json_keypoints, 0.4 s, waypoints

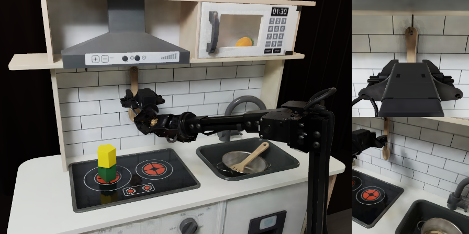R 453 130 175, 99 -5 11, -5 -100 0, 35. Camera -199 332 394, 84 -39 -37, -41 -91 4
{"arm": {"points": [334.3, 135.2, 161.9, 454.7, 157.1, 175.0, 452.1, 102.3, 175.2]}}

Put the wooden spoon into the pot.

{"arm": {"points": [375.9, 129.4, 160.6, 496.7, 151.1, 171.6, 493.7, 95.5, 172.0]}}
